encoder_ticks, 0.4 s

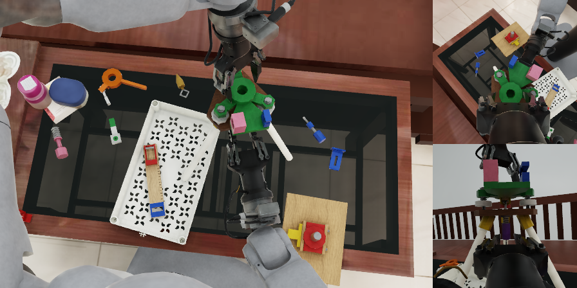R joints -50 71 -35 71 22 34 17, 470 106 184, 80 60 5, 60 -80 -6, 31. L joints -31 -54 76 -81 -25 16 71, 489 113 298, -15 -22 -97, -92 39 5, 67. Camera 120 -5 1193, 26 12 -96, 43 -90 0
1476,2855,1651,2857,2301,2433,2243,31,1700,1439,2913,1122,1766,2232,2853,67

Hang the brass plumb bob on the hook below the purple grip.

1456,2831,1649,2882,2291,2444,2252,33,1657,1478,2912,1110,1781,2178,2899,67
